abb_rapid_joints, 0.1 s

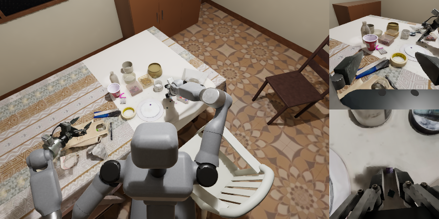R joints -124 -76 67 75 139 -32 6, 658 -35 11, 36 23 -91, 53 -85 -1, 22. L joints 135 -52 -122 -120 -74 26 50, 301 452 265, 89 -38 -27, -38 -92 4, 88. Camera -186 -44 1168, 53 3 -85, 3 -100 -1
T_ROB_R: MoveAbsJ [-124.4,-75.8,67.0,74.5,138.7,-32.5,5.8], vmax, fine, tool0;
T_ROB_R: g_MoveTo 22.5;
T_ROB_L: MoveAbsJ [135.1,-51.6,-122.4,-120.0,-74.4,25.6,50.5], vmax, fine, tool0;
T_ROB_L: g_MoveTo 88.2;

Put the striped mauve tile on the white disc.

T_ROB_R: MoveAbsJ [-124.1,-76.3,65.8,74.8,139.0,-31.5,5.6], vmax, fine, tool0;
T_ROB_R: g_MoveTo 11.8;
